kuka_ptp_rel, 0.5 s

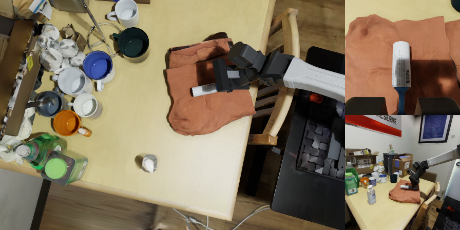R joints -14 117 88 -36 -19 -33, 451 -75 90, 48 23 -85, 41 -91 -1, 8. Camera 577 186 1150, 3 -11 -99, -97 -25 0

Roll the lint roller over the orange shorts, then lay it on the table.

PTP_REL {A1 5.89, A2 0.10, A3 0.82, A4 -0.17, A5 -0.04, A6 -0.10}
GRIP(0.0)
